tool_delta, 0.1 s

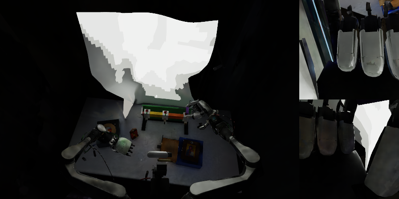R 236 1042 609, -99 0 11, -11 -2 -99, 51, tips 43 109 71, 46 33 78, 26 76 7, 41 75 -7, 54 72 -21. L -196 1190 388, -19 85 -48, 95 5 -30, 31, tips 46 -98 67, 45 -42 71, 25 -71 7, 30 -78 -17, 50 -69 -22. Camera 1288, -1 83 56, 100 2 0

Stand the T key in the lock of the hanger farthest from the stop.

R509500500500501500455t500500500 L500500500500500500506t500501500i500499500r500500500
